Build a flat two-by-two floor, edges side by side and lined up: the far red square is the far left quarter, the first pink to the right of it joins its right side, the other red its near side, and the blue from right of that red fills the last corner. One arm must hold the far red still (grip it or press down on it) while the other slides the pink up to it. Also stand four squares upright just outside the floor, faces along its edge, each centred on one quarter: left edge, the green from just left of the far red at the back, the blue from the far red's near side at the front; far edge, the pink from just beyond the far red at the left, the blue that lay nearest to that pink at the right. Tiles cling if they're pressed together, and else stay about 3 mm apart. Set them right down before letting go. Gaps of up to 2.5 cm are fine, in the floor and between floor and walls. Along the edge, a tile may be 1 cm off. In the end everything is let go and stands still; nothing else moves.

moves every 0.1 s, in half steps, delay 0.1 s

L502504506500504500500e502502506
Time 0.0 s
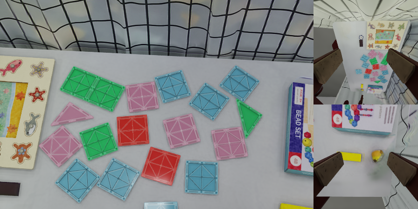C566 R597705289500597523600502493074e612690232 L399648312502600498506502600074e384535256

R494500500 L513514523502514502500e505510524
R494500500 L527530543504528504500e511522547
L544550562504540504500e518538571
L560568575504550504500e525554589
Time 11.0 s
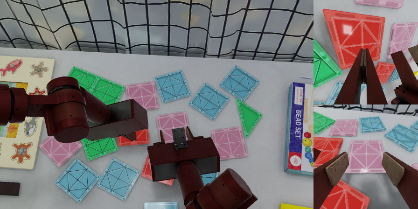C566 R510726333487565575599501516055e577694239 L486728331537593503592462507000e405619305

R500510500
R500508500
R498504500500502500500
R494502498
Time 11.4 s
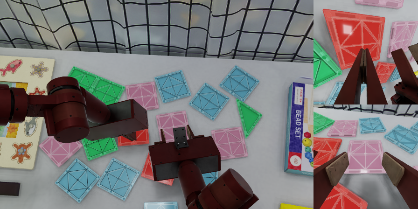C566 R510726334487563576599501516055e578694239 L486728331537593503592462507000e405619305

R490500499500504500500
R490500497500506500500
R490502497
R492502498498502500500
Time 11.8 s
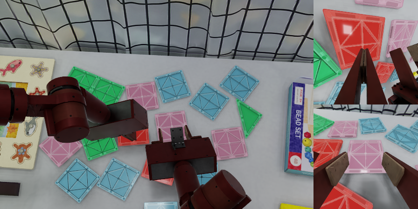C566 R509726334490563577599501513055e575693239 L486728331537593503592462507000e405619305

R494500498498504500500
R492500498
R492502498500502500500
R494502498
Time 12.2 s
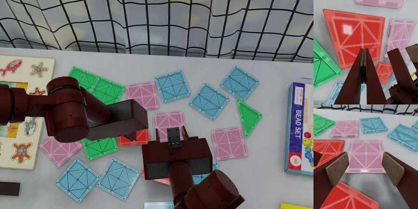C566 R507726334491564577599501511055e572693239 L486728331537593503592462507000e405619305

R494500498500504500500
R496500496
R496502496
R496502498
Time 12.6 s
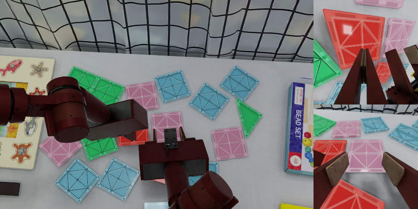C566 R506726334493563577600501509055e570693239 L486728331537593503592462507000e405619305

R496500498500502500500
R494500498
R494502498500504500500
R496502498
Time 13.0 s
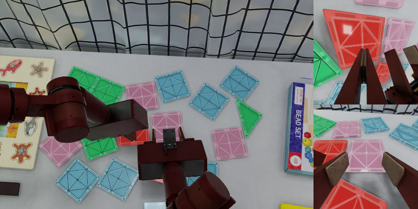C566 R505726334494563577600501508055e569693239 L486728331537593503592462507000e405619305

R496502498
R496502498498502500500
R496500500
hold
